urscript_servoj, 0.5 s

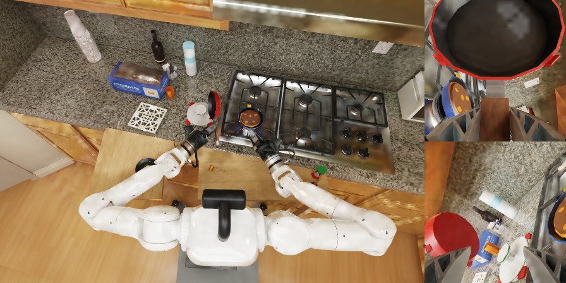R joints -159 -2 124 -135 128 -28 9, 450 -131 150, 87 49 -2, 25 -47 -85, 50. L joints 64 -20 -42 -127 -129 -8 0, 478 33 160, 73 -69 -2, -26 -30 92, 22. Camera -111 20 1102, 47 3 -88, 3 -100 -1
servoj([-2.7693, -0.0266, 2.1682, -2.3618, 2.2272, -0.4840, 0.1657]) # right
rq_move(109) # right
servoj([1.1235, -0.3439, -0.7332, -2.2207, -2.2547, -0.1463, 0.0069]) # left
rq_move(191) # left

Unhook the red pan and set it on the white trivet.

servoj([-2.7552, 0.0684, 2.1776, -2.3931, 2.0210, -0.5806, -0.1530]) # right
rq_move(108) # right
servoj([1.1019, -0.0922, -0.7846, -2.1872, -2.2716, 0.0051, -0.0085]) # left
rq_move(255) # left
